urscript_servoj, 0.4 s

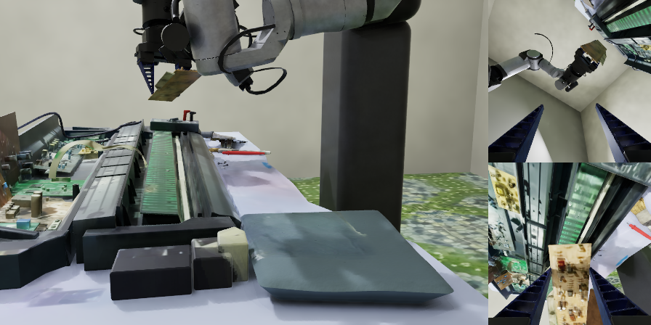R joints -32 -53 31 -91 -78 74 6, 349 -206 161, 1 35 -94, -95 -30 -12, 61. L joints -11 23 3 -76 115 93 -28, 293 79 294, 0 -100 0, 78 0 -63, 86. Camera 354 1136 259, -14 -97 -20, -99 14 0
servoj([-0.5647, -0.9227, 0.5350, -1.5801, -1.3569, 1.2993, 0.0985]) # right
rq_move(104) # right
servoj([-0.1925, 0.4090, 0.0513, -1.3279, 2.0089, 1.6287, -0.4825]) # left
rq_move(43) # left

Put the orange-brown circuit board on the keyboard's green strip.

servoj([-0.6339, -0.8455, 0.6865, -1.5149, -1.0221, 1.3445, 0.5382]) # right
rq_move(205) # right
servoj([-0.2133, 0.4377, 0.0199, -1.2810, 2.0489, 1.6392, -0.1592]) # left
rq_move(30) # left
